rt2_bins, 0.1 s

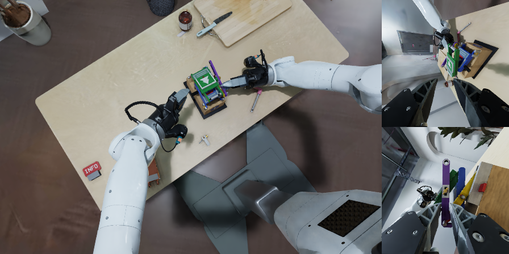R 477 -37 129, 27 95 16, 33 6 -94, 14. L 499 108 216, 35 -84 -41, -17 38 -91, 33. Camera 304 207 903, 14 -9 -99, -52 -85 0

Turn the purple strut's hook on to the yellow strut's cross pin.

0 128 128 129 127 127 128 168 128 128 128 128 128 128 146
